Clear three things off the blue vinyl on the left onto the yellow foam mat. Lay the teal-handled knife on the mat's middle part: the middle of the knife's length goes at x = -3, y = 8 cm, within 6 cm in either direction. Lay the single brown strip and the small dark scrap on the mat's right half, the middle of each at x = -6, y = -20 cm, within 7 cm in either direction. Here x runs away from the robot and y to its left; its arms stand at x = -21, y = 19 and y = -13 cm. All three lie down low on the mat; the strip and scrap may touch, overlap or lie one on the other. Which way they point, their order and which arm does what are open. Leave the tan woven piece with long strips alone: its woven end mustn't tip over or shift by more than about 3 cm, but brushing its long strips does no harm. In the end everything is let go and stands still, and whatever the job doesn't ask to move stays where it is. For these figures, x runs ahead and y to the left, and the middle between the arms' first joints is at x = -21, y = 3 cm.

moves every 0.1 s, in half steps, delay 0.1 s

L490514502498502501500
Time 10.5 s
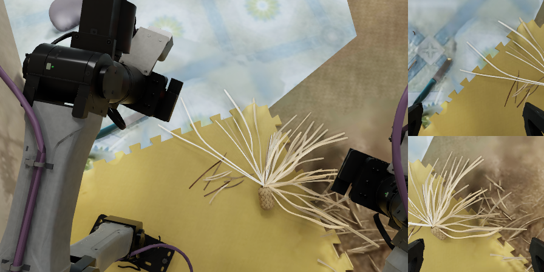C570 R568627278520589542591500458090 L476629320521589540590499457090

L480528505498506501500
L462552509493516503489
L450564512491526504489
L439584515490542507485
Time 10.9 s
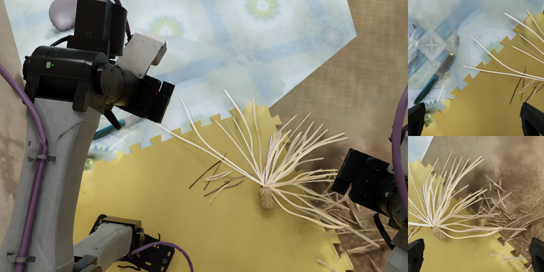C570 R568627278520589542591500458090 L471635321519591536590498456082

L434602520488552508491
L429614522487562510486
L428614525490566511491
L428616525491568513486
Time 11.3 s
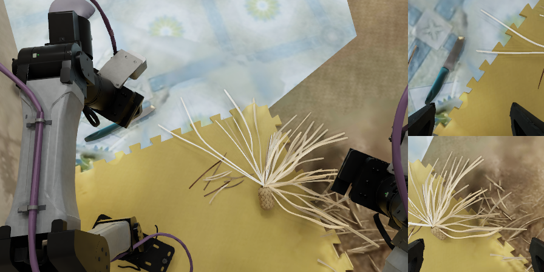C570 R568627278520589542591500458090 L457653323520595522581497442064

L427618523492568515491
L431620522493564514490
L432620521495560518494
L443606516498546514500
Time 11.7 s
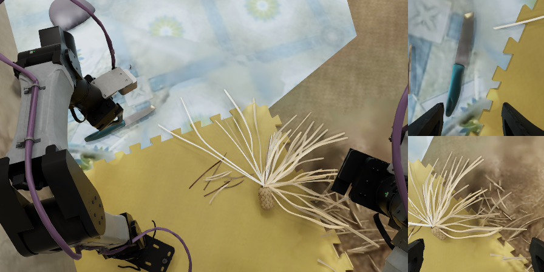C570 R568627278520589542591500458090 L445673327519598510563496422050

L456592514500534509500
L468564511503520505500
L479548508504512503500
L490526502503508501500
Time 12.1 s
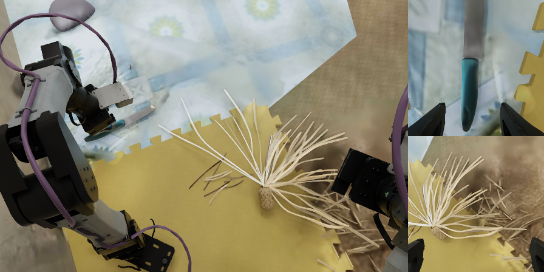C570 R568627278520589542591500458090 L438687329516599507551498414048

L496514497
L499508494
L502508490494504496500
L505508487492502497500
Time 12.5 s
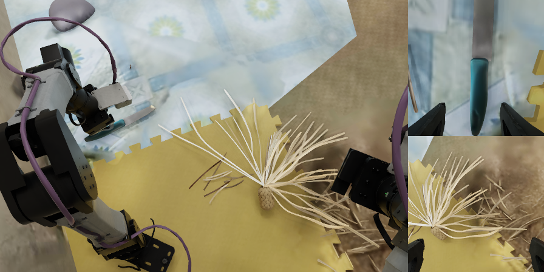C570 R568627278520589542591500458090 L437689331514598510549502413048

L505506487492502497500
L506502489494500496500
L506502489494500496500
L506502489494500496500
L506502489494500496500
L506502489494502496500
L506502489494500496500
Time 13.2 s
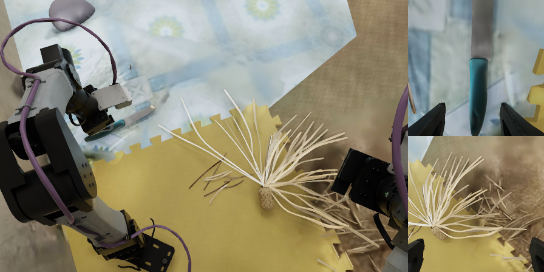C570 R568627278520589542591500458090 L437689330515599509548501412048

L505502491
L504500494
L504500494
L504500494
L502500495
L502500495
L504500494
L505500496
L505500496
L505500496
L505500496
L505500496
L503500496
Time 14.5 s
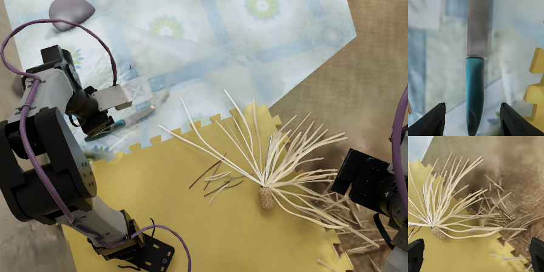C570 R568627278520589542591500458090 L437690329515599508548499412048

hold
hold
L503504501
L504508498
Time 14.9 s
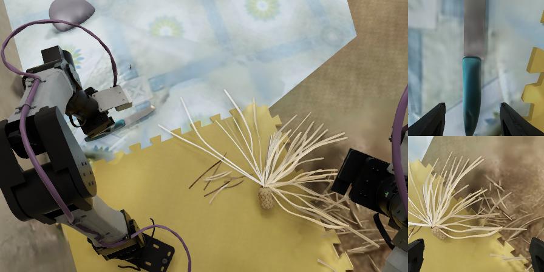C570 R568627278520589542591500458090 L437690329516599506548498412048

L504510498502502499500
L505516497
L504518500
L504518500
L504518503
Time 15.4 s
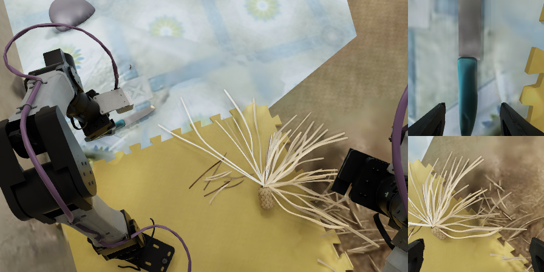C570 R568627278520589542591500458090 L438692328516599506548497412048

L505520502
L504518503
L504518503
L503518505
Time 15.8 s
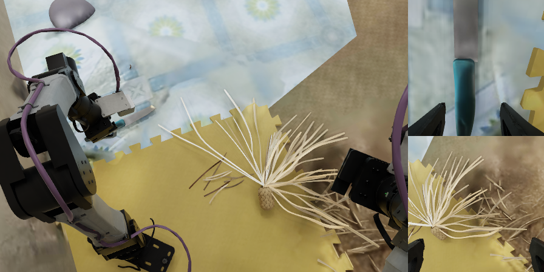C570 R568627278520589542591500458090 L438694327516599506548497412048

L503518505
L502520504
L502520504
L501518506
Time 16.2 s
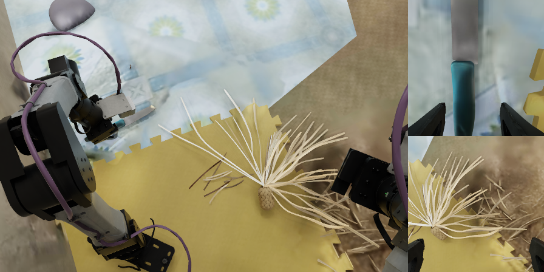C570 R568627278520589542591500458090 L438697327516599506548497412048

L501518506
L501518506
L502516504
L502518504
